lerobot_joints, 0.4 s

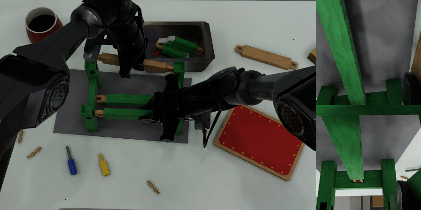R joints 30 142 -76 89 33 45, 333 55 87, 4 69 -73, -100 5 -1, 14. L joints -21 153 -122 -11 62 -98, 459 77 93, -2 -19 -98, 99 -16 1, 14. Camera -23 23 955, 40 1 -92, 2 -100 0
{"right_j1.pos": 30.3, "right_j2.pos": 142.3, "right_j3.pos": -75.9, "right_j4.pos": 88.6, "right_j5.pos": 33.1, "right_j6.pos": 44.8, "right_grip.pos": 14, "left_j1.pos": -20.8, "left_j2.pos": 152.9, "left_j3.pos": -121.7, "left_j4.pos": -11.1, "left_j5.pos": 61.6, "left_j6.pos": -97.5, "left_grip.pos": 14}

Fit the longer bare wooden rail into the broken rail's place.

{"right_j1.pos": 30.5, "right_j2.pos": 142.8, "right_j3.pos": -76.0, "right_j4.pos": 88.2, "right_j5.pos": 32.3, "right_j6.pos": 46.2, "right_grip.pos": 0, "left_j1.pos": -21.9, "left_j2.pos": 153.9, "left_j3.pos": -123.7, "left_j4.pos": -11.0, "left_j5.pos": 62.6, "left_j6.pos": -99.6, "left_grip.pos": 0}
